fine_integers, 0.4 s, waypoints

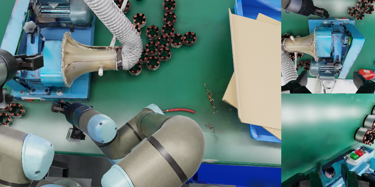R 331 289 46, 37 60 -71, -1 76 65, 41. L 369 317 419, 48 0 -88, -3 100 -1, 87. Camera 73 -4 1256, 25 1 -97, 4 -100 0
33082,28894,4564,1716,26035,9565,4114,36884,31651,41940,-391,26396,-54,8738

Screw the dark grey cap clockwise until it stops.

32906,28979,4652,1644,26076,9585,4368,36886,31653,41943,-392,26396,-53,8742
